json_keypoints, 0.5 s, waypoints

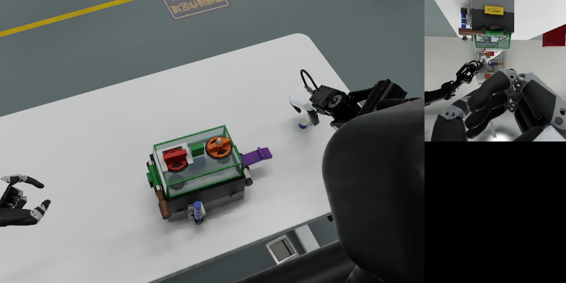R 525 -341 39, -1 9 -100, 98 19 1, 42, tips -68 109 188, -75 173 205, -73 119 151, -92 124 140, -112 129 130. L 439 322 244, 14 -95 -27, 99 15 0, 31, tips 49 112 185, 52 180 196, 53 126 143, 74 131 135, 94 134 126. Camera -26 173 968, 51 -22 -83, -39 -92 0
{"right": {"points": [526.4, -351.8, 158.7, 494.7, -346.4, 39.0, 555.2, -334.7, 39.4], "thumb": [-68.1, 109.4, 187.7], "index": [-74.9, 173.2, 204.6], "middle": [-72.7, 119.1, 151.2], "ring": [-92.2, 123.7, 140.1], "little": [-111.8, 128.6, 130.1]}, "left": {"points": [422.4, 436.8, 275.8, 464.6, 326.2, 243.6, 413.9, 318.7, 243.7], "thumb": [48.8, 112.3, 184.9], "index": [52.2, 179.9, 195.5], "middle": [53.1, 126.2, 143.4], "ring": [74.0, 130.9, 134.9], "little": [94.4, 134.4, 126.3]}}

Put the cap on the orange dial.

{"right": {"points": [526.2, -351.2, 134.4, 490.8, -345.4, 15.1, 556.9, -335.0, 14.8], "thumb": [-68.1, 110.0, 187.5]}, "left": {"points": [422.4, 436.8, 275.9, 466.6, 326.5, 243.7, 411.9, 318.4, 243.7], "thumb": [48.9, 112.8, 184.9]}}
